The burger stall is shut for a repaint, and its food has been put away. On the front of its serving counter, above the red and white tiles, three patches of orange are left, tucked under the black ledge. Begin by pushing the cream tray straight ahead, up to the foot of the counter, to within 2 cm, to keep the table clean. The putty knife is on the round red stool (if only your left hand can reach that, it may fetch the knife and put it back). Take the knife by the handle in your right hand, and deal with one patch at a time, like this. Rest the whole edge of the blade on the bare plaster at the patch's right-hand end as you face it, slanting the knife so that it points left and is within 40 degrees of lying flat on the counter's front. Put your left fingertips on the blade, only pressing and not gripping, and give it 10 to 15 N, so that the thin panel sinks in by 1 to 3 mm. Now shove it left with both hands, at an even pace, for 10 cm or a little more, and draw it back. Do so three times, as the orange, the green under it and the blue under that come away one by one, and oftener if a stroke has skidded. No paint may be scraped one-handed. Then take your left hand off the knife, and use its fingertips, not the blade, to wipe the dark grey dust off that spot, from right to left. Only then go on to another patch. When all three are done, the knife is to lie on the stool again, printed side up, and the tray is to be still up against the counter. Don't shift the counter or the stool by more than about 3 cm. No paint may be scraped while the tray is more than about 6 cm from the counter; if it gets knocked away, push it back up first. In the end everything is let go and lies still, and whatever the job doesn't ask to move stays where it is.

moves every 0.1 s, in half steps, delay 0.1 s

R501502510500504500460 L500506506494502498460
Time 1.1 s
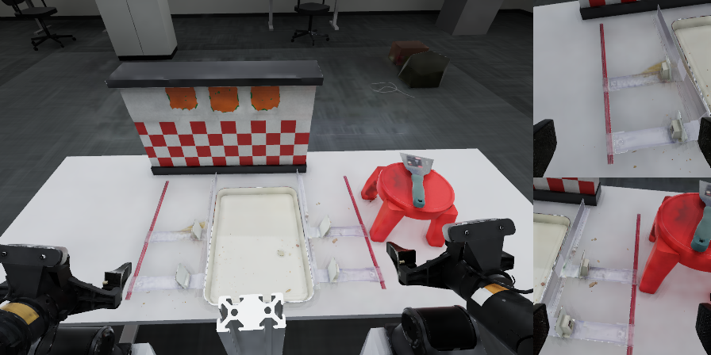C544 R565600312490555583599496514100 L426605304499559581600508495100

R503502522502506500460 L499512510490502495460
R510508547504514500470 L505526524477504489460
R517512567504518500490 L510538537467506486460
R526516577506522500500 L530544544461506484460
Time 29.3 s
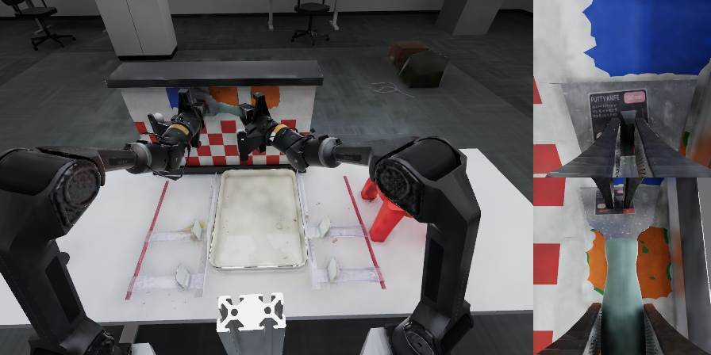C544 R481588404442500582499400499027 L453590415519500598500400500010

R423496474502490500490 L456498504
R421496474502490500490 L458498504
R423496474502490500490 L458498504
R423496472502492500490 L458498504
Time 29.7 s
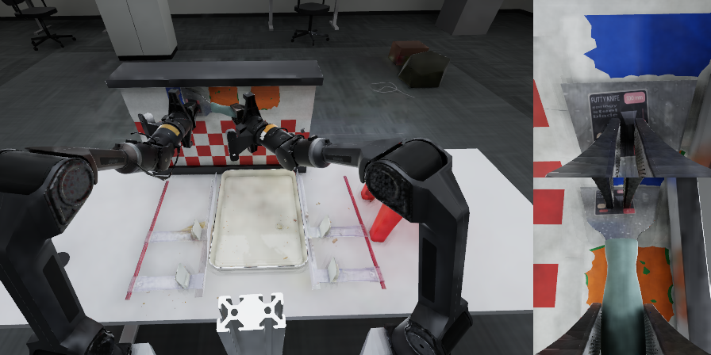C544 R475589404442500581499400499027 L447590415519500598500400500010

R423496472502492500490 L460498504
R423496472502492498490 L460498504
R423496472502490500490 L460498502
R425498472502490498490 L462498502
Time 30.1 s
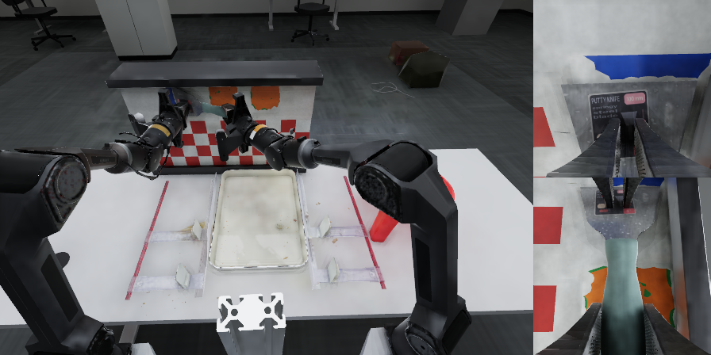C544 R469589404442500582499400499027 L441590415519500598500400500010

R425498472502492498490 L464498502
R433498475502494498490 L466500498
R439500477502494498490 L466500494
R455502476502494498490 L477504477
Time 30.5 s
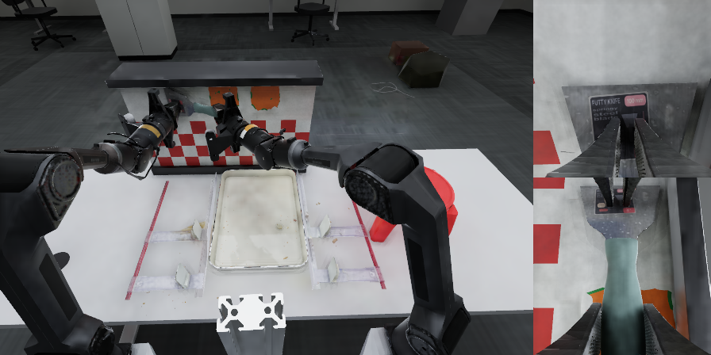C544 R464588404442500582499400499027 L435590415518500598500400500010

R471506474502496498490 L486506461
R507504476 L504502456502504502500
R541504480 L518494457504506506500
R569502484 L526486463508506508500
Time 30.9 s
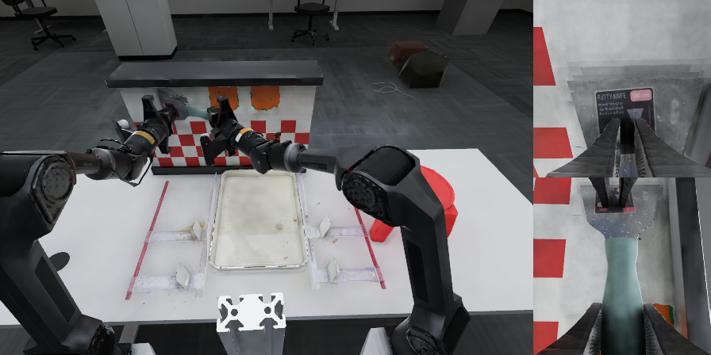C544 R462590400441500580498400499027 L433592410519501598500400501010

R583496492 L530484467507506510500
R576494494 L531486474508506508500
R574494494 L529488477508506508500
R577496490 L529488481508506508500
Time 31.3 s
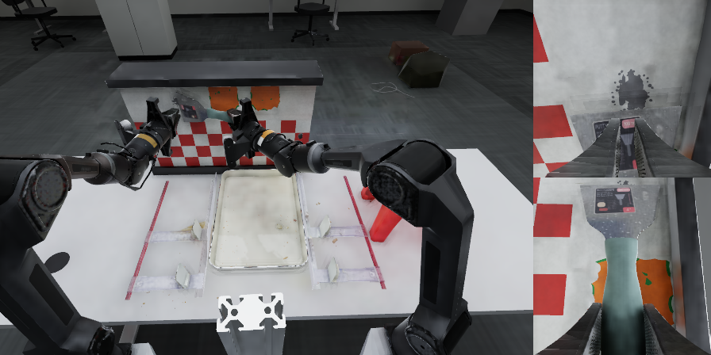C544 R476590399441500581498400499027 L438591406522500598506400499010

R575498492 L527488483506506508500
R577498492 L529486487506506508500
R579500492 L528486491508504508500
R567500491 L524490493506504508500
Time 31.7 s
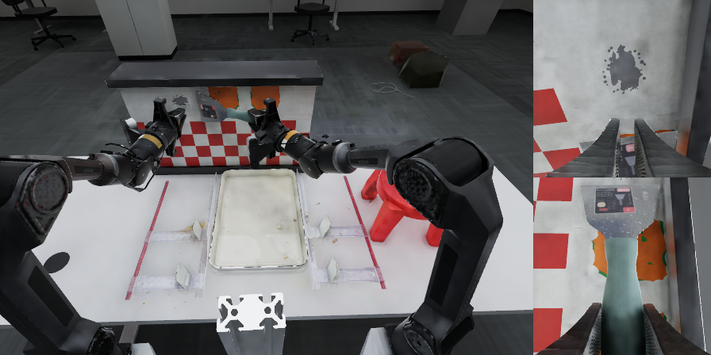C544 R490589398441499581499400498027 L443590405525499597511401496010

R567500491 L524488499506504508500
R565500491 L524486505506504506500
R562500493 L524486507506504506500
R538502494 L514494507
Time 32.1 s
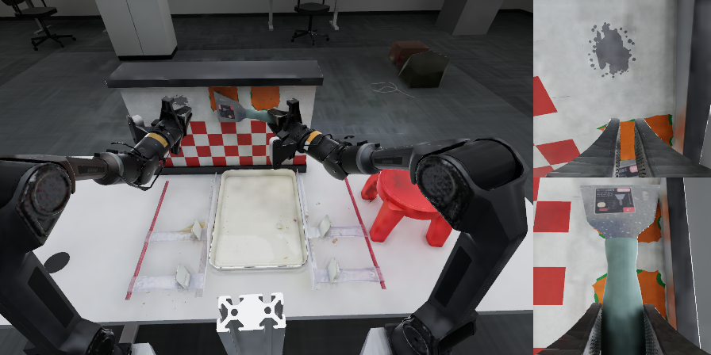C544 R502589397441499581499400498027 L447588405528497596516402493010

R530502496 L510502507502502504500
R528502495 L510504509
R530502496 L512502509500502504500
R528502497 L510502509
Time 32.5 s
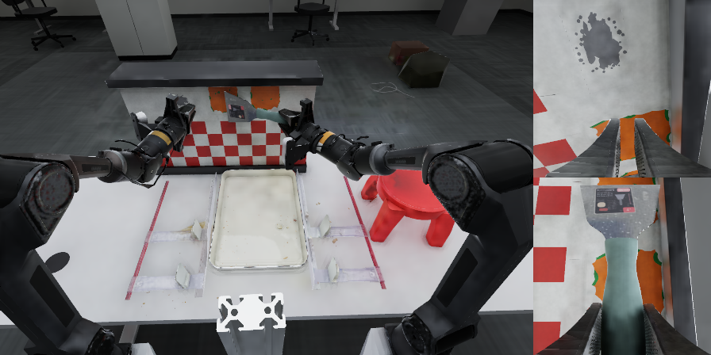C544 R508588396440499580499400498027 L449587406529496595518402491010

R522502497 L508502506
R518504499 L508504504500502504500
R516504499 L508504504
R516504499 L506502504
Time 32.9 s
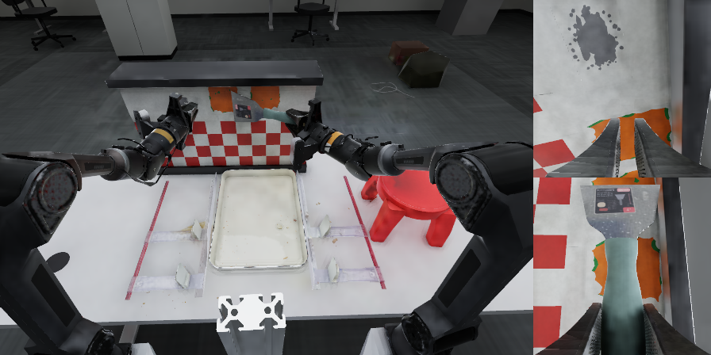C544 R512588396440498580499400498027 L450587407530496595519402490010

R516504499 L508502504
R510504499 L506504504
R504504500 L504504502
R502502500 L500504502
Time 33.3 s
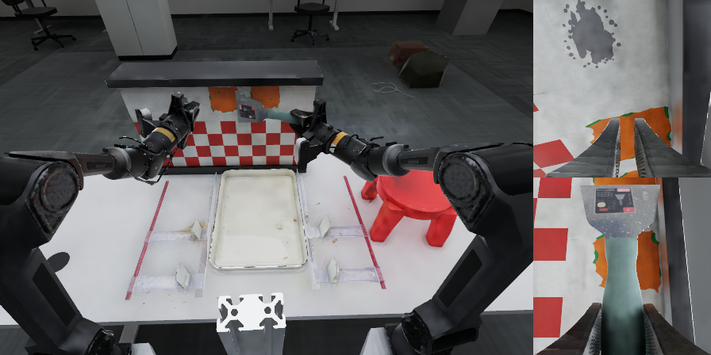C544 R515588396440498580499400498027 L451587408531497595520402490010

L500504502
hold
L500504500
R500504500
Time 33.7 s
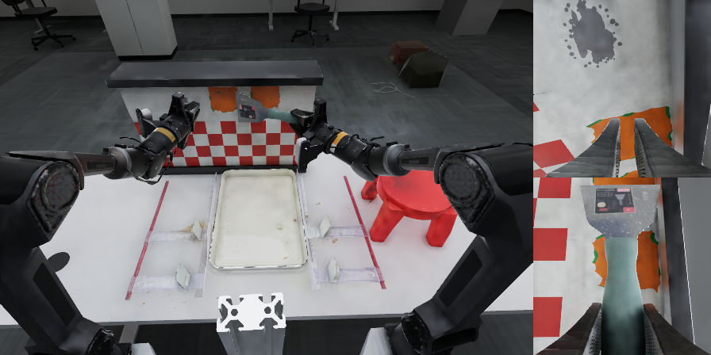C544 R515588396440498580500400498027 L451587408531497595520402490010

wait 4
L500502502502502506500
L500500506505506510500
L499500514509512522500
L499494520514516531500
L499490522518518535500
L499490522518520537500
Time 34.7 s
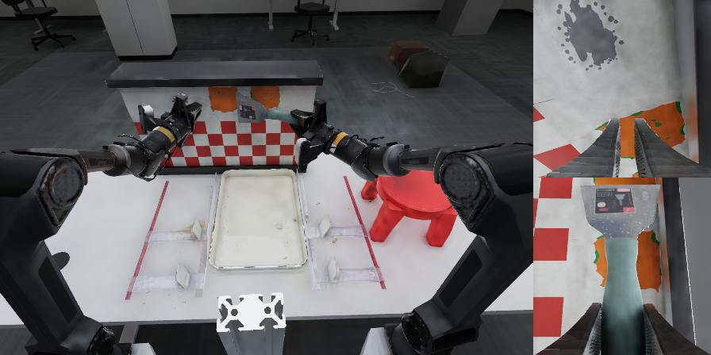C544 R515588396440499580500400498027 L452589411537498593531406486010

L499490524518522539500
L497492524518522539500
L495494528515518529500
L492494530509512520500
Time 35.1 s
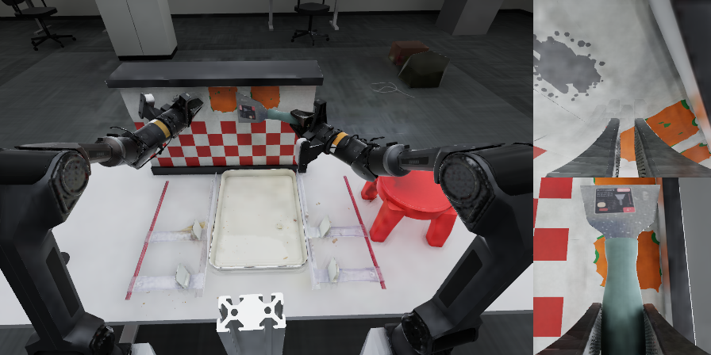C544 R515588396440499580500400498027 L452588415548499588548417473010

L479494525505506510500
L467494520
L451494518
L433494517
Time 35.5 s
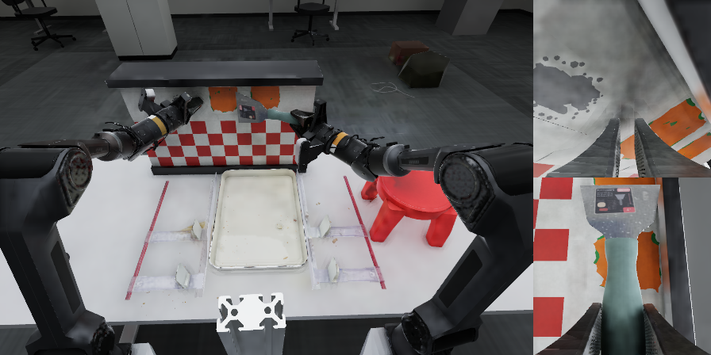C544 R515588396440499580500400498027 L452588417555500584552422466009

L415494518498492496500
L401494519498488496500
L399492517498488496500
L401492517498488496500
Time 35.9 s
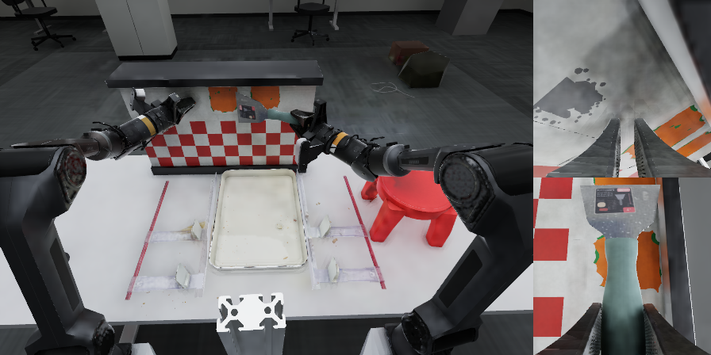C544 R515588396440499580500400498027 L445588417558499582551422464009

L403492515498486496500
L405494513498486496500
L416494496498486496500
L427494476498488496500
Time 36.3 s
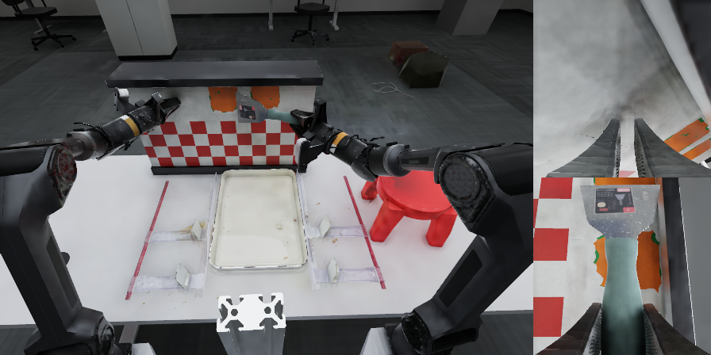C544 R515588396440499580500400498027 L435588417557500582551421464009

R500500502 L464494462497486490500
R502500504 L503492448495486484500
R504500506 L548488454495486478500
R505500510 L572488468493486474500
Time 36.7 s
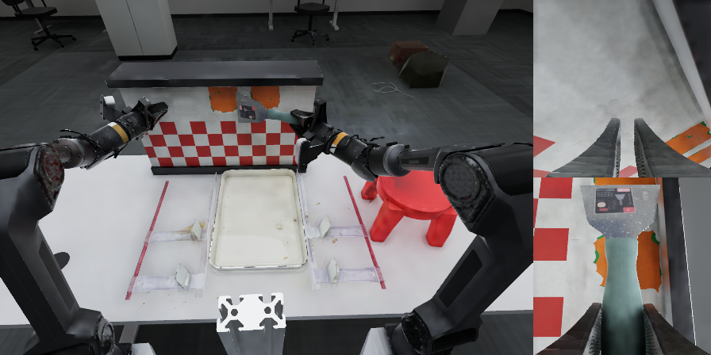C544 R515588396440499580500400498027 L430589411550500586549417472009

R505500510 L567490479493486476500
R503498512 L565492483493484474500
R503496512 L569494484491482472500
R503494512 L555494485493484476500
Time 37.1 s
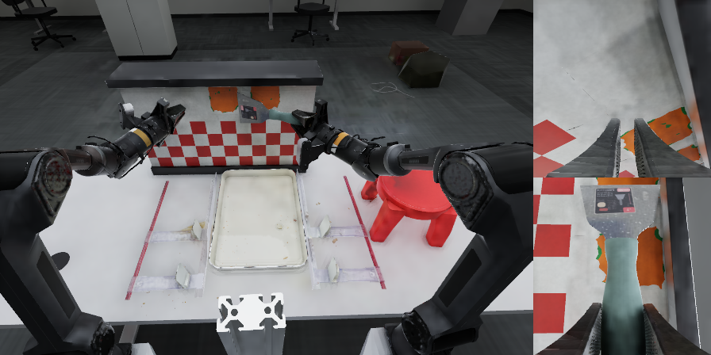C544 R516589396440499580499400498027 L443589408544497590539410479009

R505496512 L559494483491486476500
R505496514 L563494483491484474500
R503496512 L545494486493488480500
R503494512502500500490 L549496484493488480500
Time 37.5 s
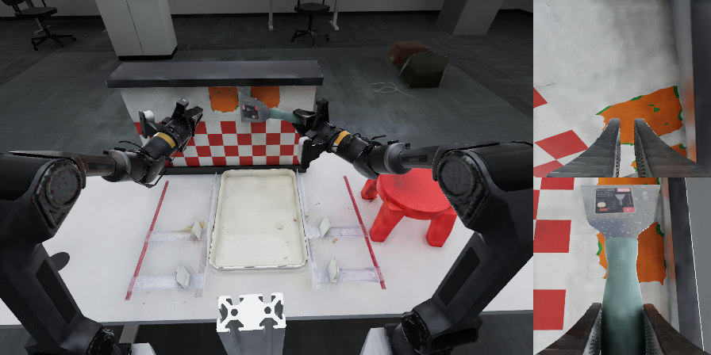C544 R517589398441499580499400499027 L455590406536497593527405486009

R503494512 L555496483493486478500
R505494514 L569496482491484474500
R507494516 L573496480489484471500
R507496516 L573496486489484471500
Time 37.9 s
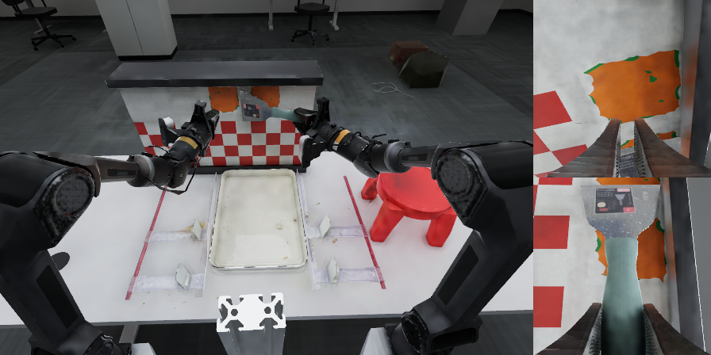C544 R517589399441499581499400498027 L466591404529497596516402492009

R507496516500502500490 L573494492489482471500
R505496514 L568496505493486478500
R505494514 L559502513493490486500
R505498514 L543502516496494492500
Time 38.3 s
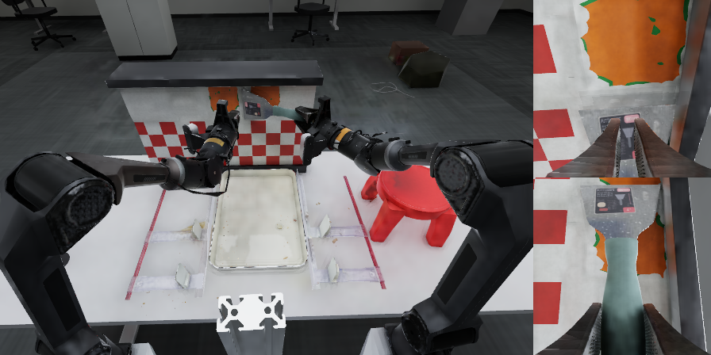C544 R518588401441499581499400498027 L479590403521498598502400498009

R505500514 L533500518
R505500512 L529498520
R505500510 L525498519
R505500510 L521498515
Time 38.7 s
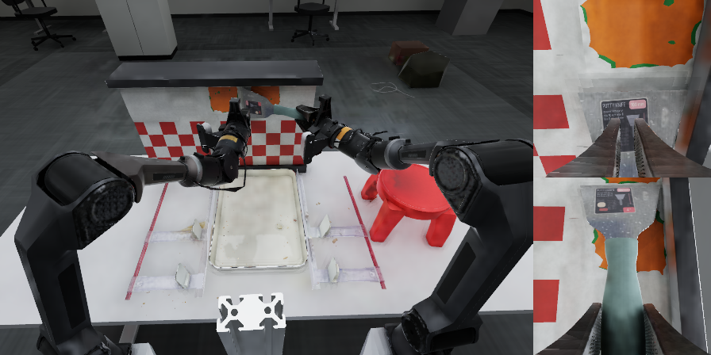C544 R519588402441499581499400498027 L485591406519499598500400499009

R503500510 L519498513
R503500510 L517498511
R503498510 L515496511
R503498510 L515496511
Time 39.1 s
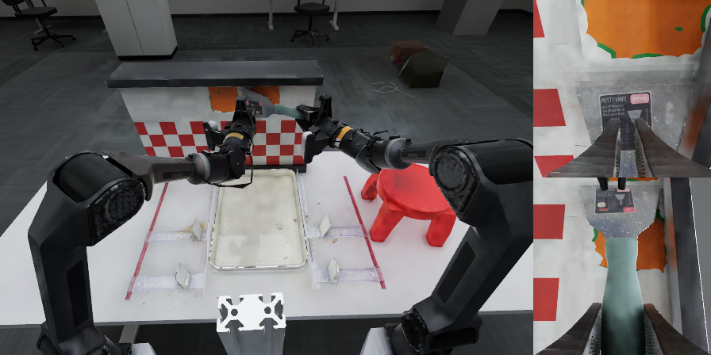C544 R519588402441499581499400498027 L488591409519499598500400499009

R503498510 L516496509
R504500508 L510498505
R504502508 L506498502
R504500508
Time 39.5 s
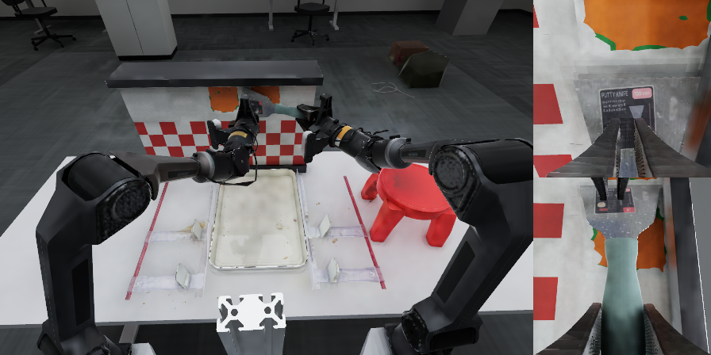C544 R519588402441499581499400498027 L490591410519499598500400499009

R502500508 L502496500
R502500506 L502496500
L502496500
L502496500
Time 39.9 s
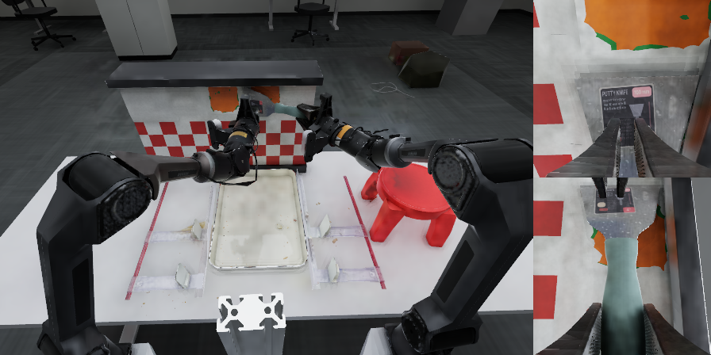C544 R519588403441499581499400498027 L490591410519499598500400499009

hold
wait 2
R498500498 L501498512
R494502498 L505498524
R488502493502496500490 L504498532
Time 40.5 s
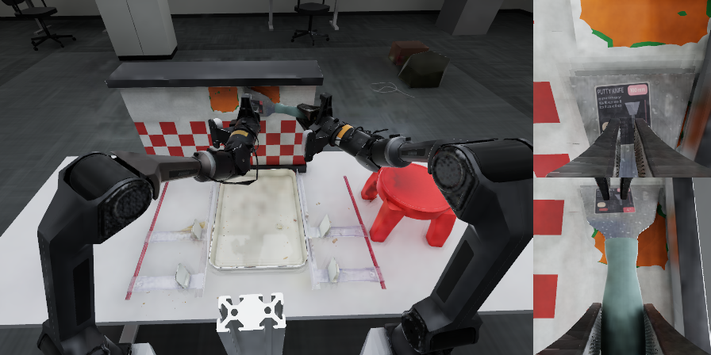C544 R520588403442499581499400498027 L491590411519499598500400499009

R483500487502494500490 L504502534
R479498487502494500490 L494502530
R473496485502492500490 L487498525
R459494482502490500490 L477496519
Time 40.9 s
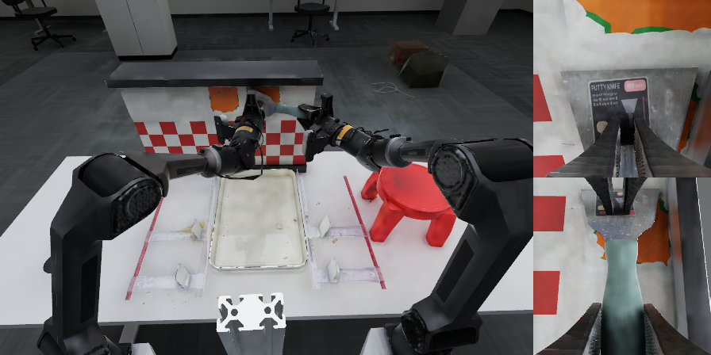C544 R520589404442500582499400499027 L494590414521499598499400499009

R447492479502490500490 L469496518
R437492479502490500490 L457496518
R429492478502490500490 L447496515
R421492476502488500490 L441496515
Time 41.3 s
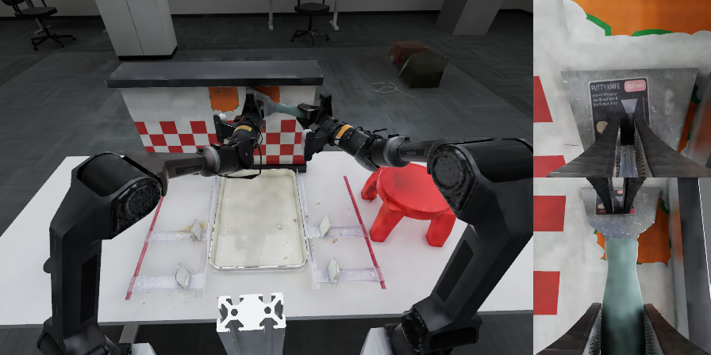C544 R520589404444500583499400499027 L493590414521500598500400500009

R415492474504486502490 L437496515
R415494474504486502490 L437496515
R415494472504486502490 L437496515
R415492472504484500490 L437496515
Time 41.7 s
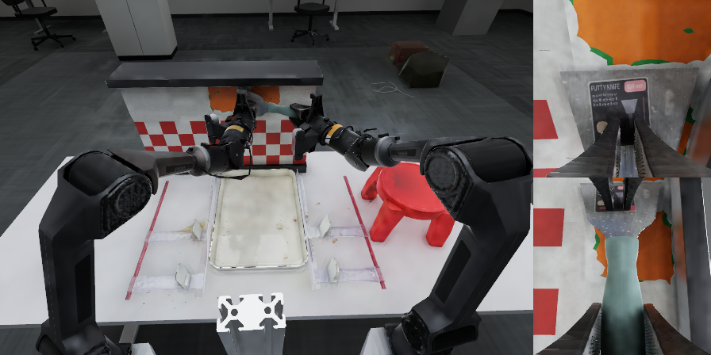C544 R514589405444501583499400500027 L488590414521500598500400500009

R415492472504486500490 L439496513
R415492472504486502490 L439496513
R415492470504486502490 L439496513
R417492470504486502490 L441496513
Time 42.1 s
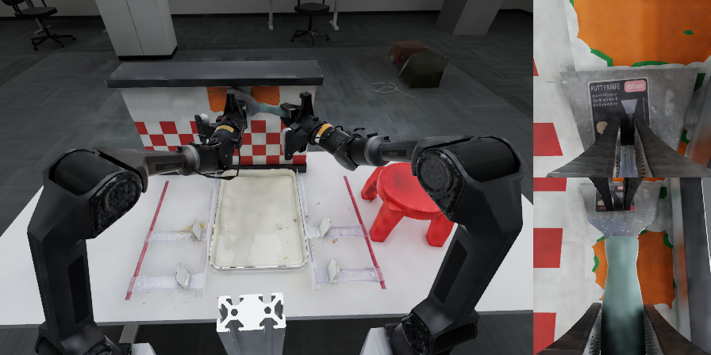C544 R508589405444501583498400500027 L482590414521500598500400500009

R417492470504486500490 L441494513
R417492470504486500490 L441496513
R417492470504486502490 L441496511
R418492468504486502490 L441494511
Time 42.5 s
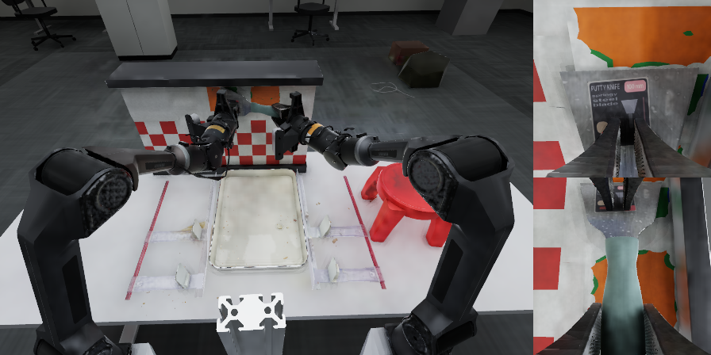C544 R502589405444501583498400500027 L476590415521500598500400500009

R420492468504488502490 L441496511
R418492468504488500490 L443494511
R420492468504488500490 L443494511
R427494470504488500490 L446496505
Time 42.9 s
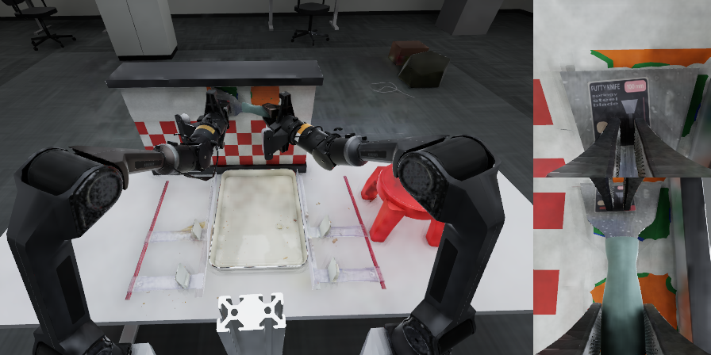C544 R496589405443501582499400500027 L470590415521501598500400501009

R435496473504490502490 L448498499
R455498474504492500490 L460500490
R473498475504494500490 L473500481
R507498476504494500490 L509498482
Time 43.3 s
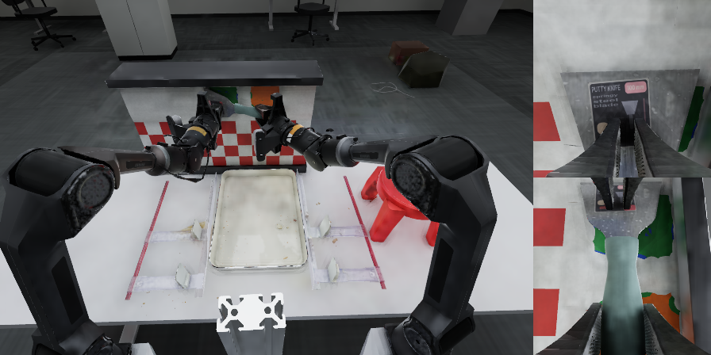C544 R491590404442501582498400500027 L464591413520501598500400501009

R543496478504494500490 L547494486
R551492481504494502490 L553490489
R563488485506496502490 L564488495
R571486486506496502490 L568490500
